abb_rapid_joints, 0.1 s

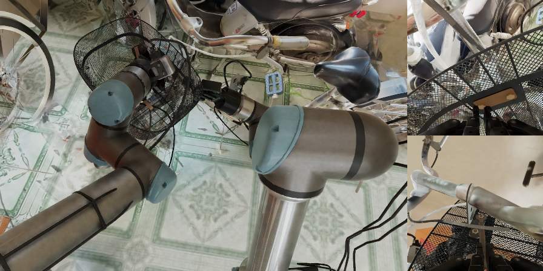R joints 81 -56 120 -148 29 -201, 572 -20 639, 18 86 47, 34 40 -85, 8. L joints 46 -88 118 -172 -66 -139, 606 60 687, 81 -21 -55, -59 -39 -71, 10. Camera 57 -24 1304, 45 -4 -89, -6 -100 2
T_ROB_R: MoveAbsJ [81.1,-55.5,120.0,-148.1,28.7,-201.3], vmax, fine, tool0;
T_ROB_R: g_MoveTo 7.8;
T_ROB_L: MoveAbsJ [46.2,-88.4,118.2,-172.4,-65.7,-139.0], vmax, fine, tool0;
T_ROB_L: g_MoveTo 9.6;

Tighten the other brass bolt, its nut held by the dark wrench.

T_ROB_R: MoveAbsJ [82.0,-53.4,119.3,-149.3,30.9,-203.5], vmax, fine, tool0;
T_ROB_R: g_MoveTo 0.2;
T_ROB_L: MoveAbsJ [48.8,-89.0,115.3,-166.0,-72.4,-145.5], vmax, fine, tool0;
T_ROB_L: g_MoveTo 21.6;
